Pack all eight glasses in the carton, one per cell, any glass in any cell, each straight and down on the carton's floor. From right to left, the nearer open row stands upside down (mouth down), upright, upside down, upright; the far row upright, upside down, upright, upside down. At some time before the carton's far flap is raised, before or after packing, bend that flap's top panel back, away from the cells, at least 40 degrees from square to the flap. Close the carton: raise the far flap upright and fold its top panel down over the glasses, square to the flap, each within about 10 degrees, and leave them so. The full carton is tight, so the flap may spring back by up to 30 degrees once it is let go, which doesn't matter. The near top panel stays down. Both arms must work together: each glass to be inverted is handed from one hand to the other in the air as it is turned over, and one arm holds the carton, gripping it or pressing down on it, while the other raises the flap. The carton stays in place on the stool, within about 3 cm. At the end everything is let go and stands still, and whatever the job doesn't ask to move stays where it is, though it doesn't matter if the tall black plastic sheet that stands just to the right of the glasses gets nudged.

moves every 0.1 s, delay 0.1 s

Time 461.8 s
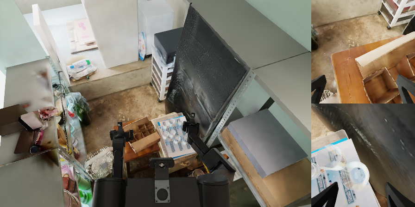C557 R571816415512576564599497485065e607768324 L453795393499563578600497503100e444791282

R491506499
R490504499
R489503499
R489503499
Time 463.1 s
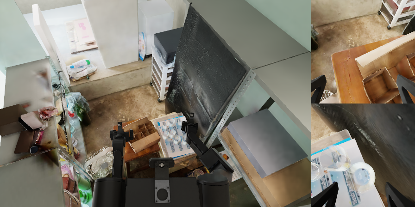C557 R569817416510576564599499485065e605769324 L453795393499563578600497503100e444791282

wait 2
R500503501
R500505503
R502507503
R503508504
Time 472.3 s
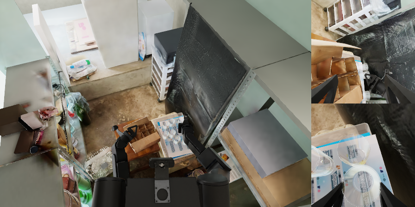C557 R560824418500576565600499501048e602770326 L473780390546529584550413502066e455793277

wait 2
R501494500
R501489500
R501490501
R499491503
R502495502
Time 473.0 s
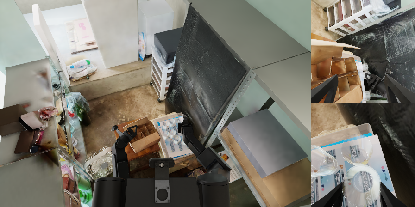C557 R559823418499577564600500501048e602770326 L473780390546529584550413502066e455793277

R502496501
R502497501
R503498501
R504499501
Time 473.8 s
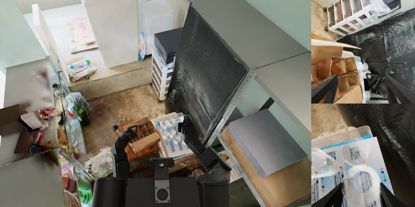C557 R559822418499576565600500501048e602770327 L473780390546529584550413502066e455793277

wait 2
R498506497
R497510495
R496514493
R495516492
R495516493
R497516492
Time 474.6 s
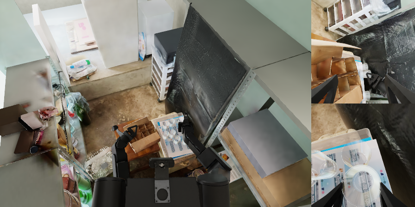C557 R559821419500575566600500501048e602769327 L473780390546529584550413502066e455793277

R496514491
R495513491497500500515
R494512491497500501515
R494512492498500501512
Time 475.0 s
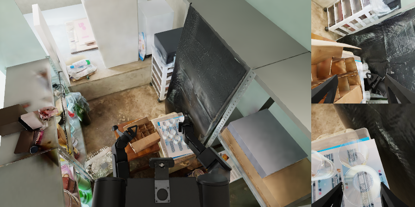C557 R560822419500575566600500500055e602770326 L473780390546529584550413502066e455793277

R494512492
R494512492
R495508495
R496503498
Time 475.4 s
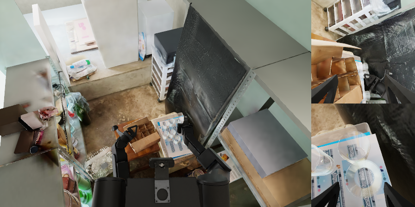C557 R559825417500576565600500500061e602770326 L473780390546529584550413502066e455793277

R499498504
R499495509
R500494509
R499494508
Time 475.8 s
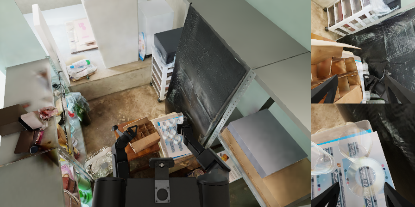C557 R559826417500577564600500500061e601771326 L473780390546529584550413502066e455793277

R499491508
R499491508
R499491508
R499491508
R499493507
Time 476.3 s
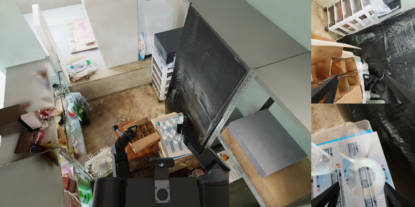C557 R559826417500576564600500500061e601771326 L473780390546529584550414502066e455793277

R499496503
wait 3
R502499502
R505499504
R507498506
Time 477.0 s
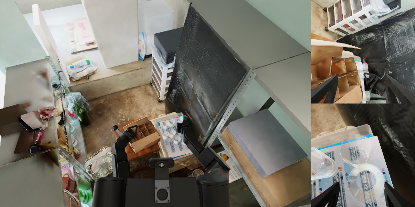C557 R559824419500576565600500501061e601770327 L473780390546529584550414502066e455793277

R508499504
R510499504
R512501504
R513500505
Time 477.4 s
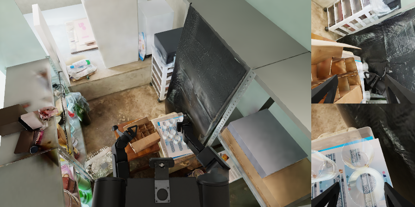C557 R559824420499576565600500502061e601770328 L473780390546529584550414502066e455793277

R512499504
R510499502
R509500501
R508500501
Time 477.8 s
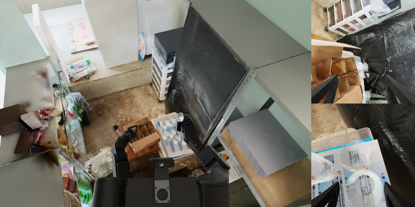C557 R559824421499576565600500502061e601769328 L473780390546529584550414502066e455793277

R506500500
R505500500
R504500500
R504500500
R504500500
R504500500
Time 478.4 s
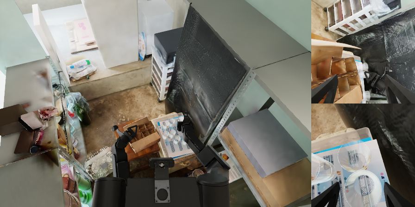C557 R560824421499576565600501501061e601769328 L473780390546529584550414502066e455793277

R503500500
hold
hold
hold
R500500500500499500478
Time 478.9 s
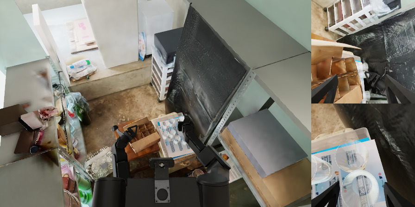C557 R561824421499576565600500501061e601769328 L473780390546529584550414502066e455793277

R500500500500500500478
R501500500500500499487
R499500500500500500492
R499500500500500500492
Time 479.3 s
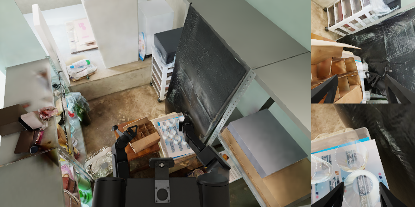C557 R561824421499576565600500501048e601769328 L473780390546529584550414502066e455793277

R499500500500500500492
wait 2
R499494499
R499488498
R499489499
R497491501
R497495501
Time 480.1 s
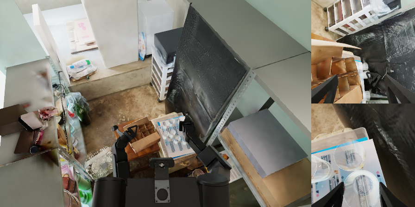C557 R561823420500577564600500500048e602769328 L473780390546529584550414502066e455793277

R497496501
R497496500
R497496500
R498496500
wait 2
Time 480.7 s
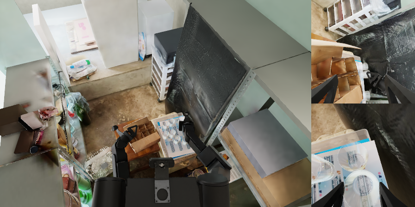C557 R561821420499576565600501501048e602768328 L473780390546529584550414502066e455793277

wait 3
R499487500
R500473500
R497460502502499502490 L501500500500500497500
R493454504502498504490 L502500500500500495500e492499498
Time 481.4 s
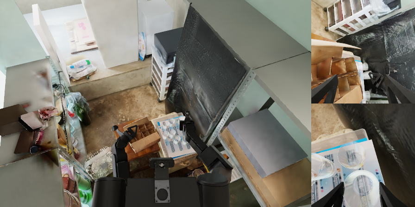C557 R562816419500578563600500500048e604767328 L473780390546529584550413502066e454793277

R492465502502498504490 L503500500500499495500e489499498
R488473500502499511490 L504504499499501496500
R484480494500499518490 L502505498499501494500
R483482490499499521490 L501508499499499494500
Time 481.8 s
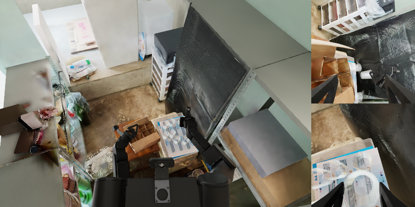C557 R558803420491576564599511502048e607765328 L475778391548523584542409500066e454792277

R483487486498499520490 L501508499499499493500e495499494
R483491485497499520490 L505507498498500491500e495499495
R482488486498498521490 L505508497498501494500
R481486488499499521490 L503508498498500494500
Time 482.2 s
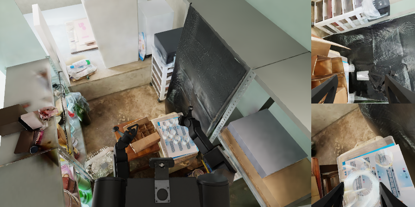C557 R552796416469572562593537504048e608767323 L476778391550517585532405500066e454792276

R479487487498499521490 L503508498498500493500
R477489486498498521490 L503506499499499492500e496499495
R472488487498498522490 L504506499499499491500e494499495
R469489486498498522490 L506509497498501494500
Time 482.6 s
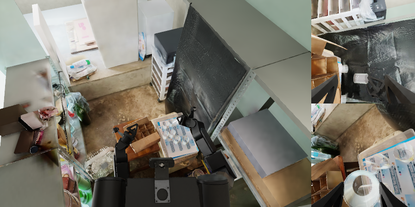C557 R547790412450563560580560504048e608771318 L477777392550510586521402500066e455792276

R469489486498498522490 L503509498498500494500
R468490485498498523490 L504507499499500493500
R468491486498498523490 L505507499499500492500e495499496
R465494486497499522490 L507507499498499491500e495499496
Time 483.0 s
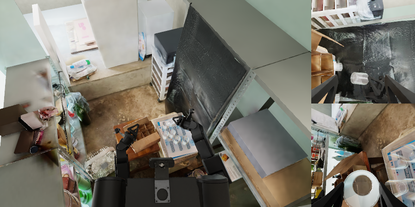C557 R538784408433548556560579505048e603776313 L478778392551505586511401499066e455792275

R464495487497499522490 L510509497498501494500
R460495485497498523490 L507508498499501496500
R461498486497499523490 L508508499498500497500
R475503490497499515490 L507507499e490499499
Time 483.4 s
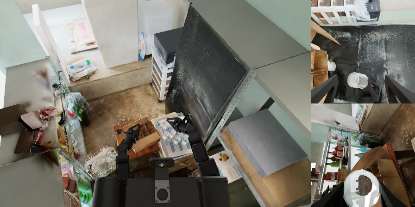C557 R525780403420528554537593505048e594782308 L480778392550501587503400499066e455792275

R477505491496499513490 L510504498e487499500
R479504493497500514490 L509507497499503502500
R474504491496500515490 L503507498
R480508492495499510490 L502507499
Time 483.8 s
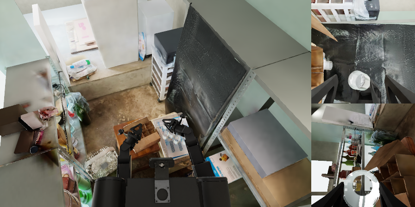C557 R518778400416515552521598505048e587786305 L484778393550499586500400499066e454792275

R486506494497500509490 L503506499
R487503495498500509490 L502506499e486499501
R484505494496500509490 L503505499e485498501
R485505494496500508490 L502505498
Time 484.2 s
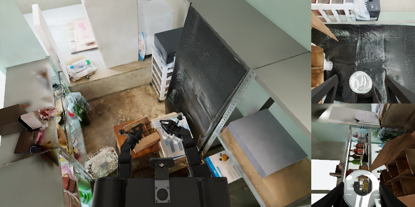C557 R513778399414509551513599504048e582788303 L485779393550499587500400499066e453792275

R487504495497500508490 L501504499
R487504494497500508490 L502504499
R487506494496500508490 L502504499
R488505495496500507490 L502504500e489499502
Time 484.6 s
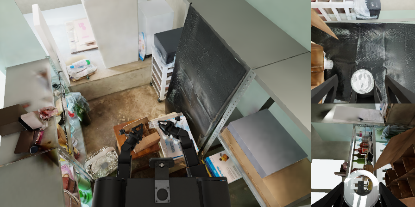C557 R510778398414504550506600504048e579789302 L485779393551499586500400499066e451792276

R492505497497500505490 L501504499e489499501
R494505497498500504490 L500504498
R495505498497500504490 L498504500
R495505498497500504490 L498503500
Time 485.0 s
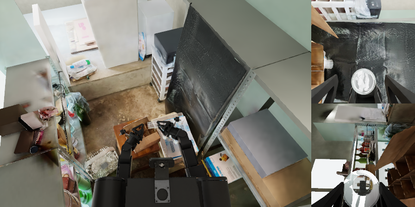C557 R509778397413502550504600503048e578789301 L486779393551500586500400499066e449792276

R495504498497500504490 L498503500
R495505498497501503490 L499502500
R496504497
R498503497
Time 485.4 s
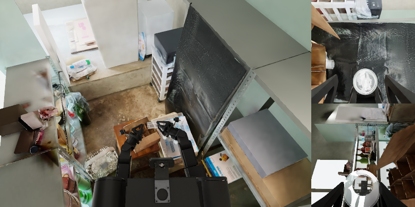C557 R508778397414501550502600502048e577789301 L486780393551501586501400500066e448792276

hold
hold
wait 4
L507498501
L513497502
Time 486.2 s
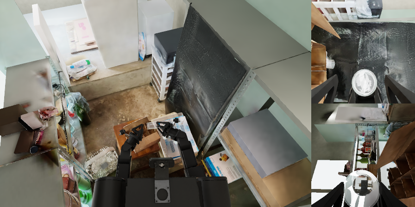C557 R508779397414501550501600501048e576790300 L486780392551501586501400500066e448792276

L516496503
L514494504
L512493504
L511494503e500500506
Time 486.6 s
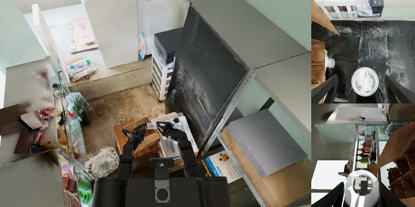C557 R508779397414501550501600501048e576790300 L489780393551502586502400500066e449792277

L510496503e498500506
L512496502
L507498503
L506497503
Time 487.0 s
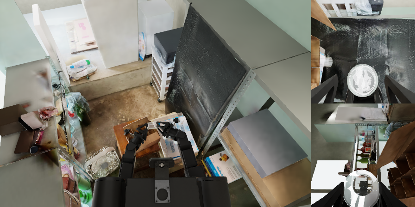C557 R508779397414501550501600501048e576790300 L493780393551501586501400500066e450792278

L504497503
L502496503e495499505
L502496503e495499505
L502497502
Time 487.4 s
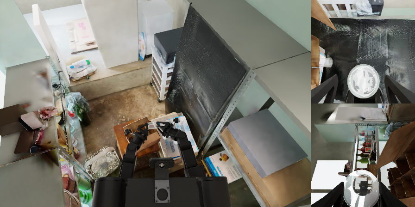C557 R508779397414501550501600501048e576790300 L494780394551501586501400501066e449792279

L499497502
L500498502
L500498501
L500498501
hold
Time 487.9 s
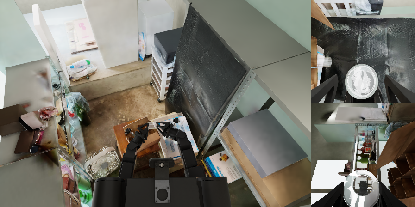C557 R508779397414501550501600501048e576790300 L494779394551501586501400500066e448792280

hold
L501499500500500500467
L500499500500500500467
L500499500500500500480
L500499500500500500492
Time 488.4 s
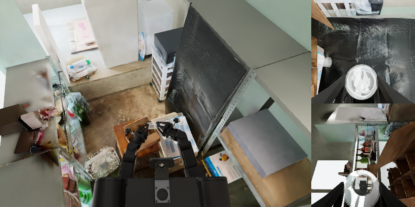C557 R508779397414501550501600501048e576790300 L494779394551501586501400500042e448792280

L500499500500500500492
L500499500500500500492
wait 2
R499500500500499500521
R500500500500500500521
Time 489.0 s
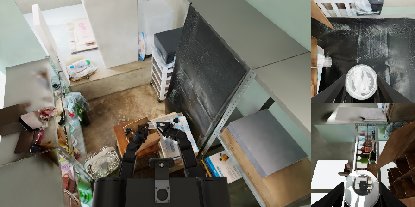C557 R508779397414501551501600501050e576790300 L494779394551501586501400500042e448792280

R500500501500500500516
hold
hold
hold
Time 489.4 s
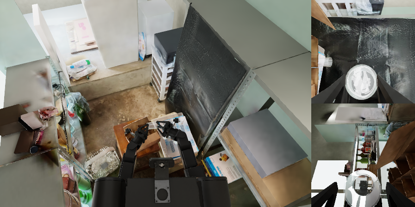C557 R508779397414501551501600500067e577789300 L494779394551501586501400501042e448792280

hold
R515501504501500494500 L497500499501501507490
R529503507502500488500 L493500499501503515490
R534505511503501482500 L492497498502504520490
R535504517505502478500 L492493499504504520490
R524498517506500479500 L498492497503505518490
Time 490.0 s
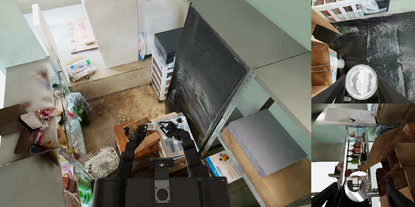C557 R516784399415514551516599499067e583788302 L492781394552512585522402501042e441790282

R519500514506499479500 L498494497502505519490
R519504512505499478500 L497492498503505519490
R521505513504499478500 L496492498503505519490
R520503513505499479500 L496493498503505519490
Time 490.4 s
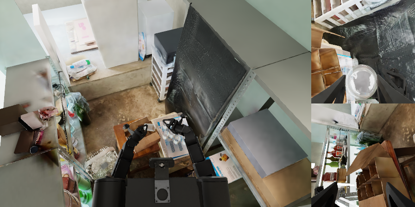C557 R523787404422534553542591503067e590783309 L490780393552526582547412498042e432788288

R521503514505499479500 L497494497503505519490
R521506514504499478500 L497494497503505519490e483490518
R522506514504500478500 L497494497502505518490e484489518
R522505515504500479500 L497495497502504517490
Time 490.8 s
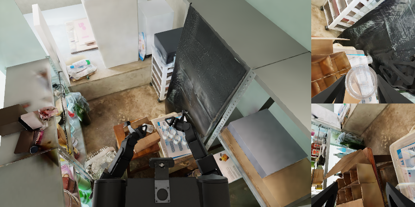C557 R528790409433550555564576508067e596778315 L488779392548538579569427494042e425784295

R524508514503500479500 L496494498503505519490
R526511514502500478500 L496496498502505519490
R526511515503500478500 L497495498502505519490
R527513515503500478500 L496496497502505519490
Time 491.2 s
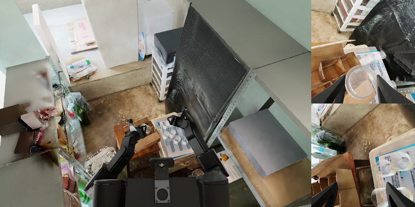C557 R535793414449564558582556511067e600773322 L487778392540549577585448489042e418778304

R528516514502501478500 L496497497502505519490
R532519514502501478500 L494498498502504519490
R533521514502501478500 L494498498502504519490
R536524514502501478500 L492499498501504519490
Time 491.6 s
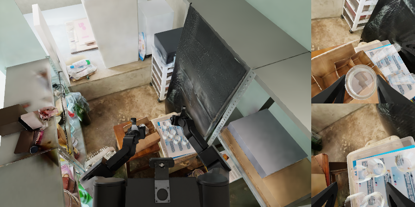C557 R542800418467573560594532512067e602769327 L485778391530558576595472484042e413771313

R536526514502501479500 L491500498501504518490
R529517510502501485500 L493500500501503512490e494491508
R526518509501501487500 L491502499501503512490
R526519512502500486500 L487504500501502516490
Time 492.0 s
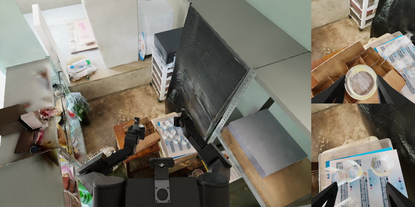C557 R550809422484577562599511512067e602766331 L482777390521562575597493479042e410766320

R521514509501501490500 L490505500500502512490
R513514508500501495500 L489503502501502512490
R506514510501500497500 L485507501500502515490
R507514508 L485505502501501513490
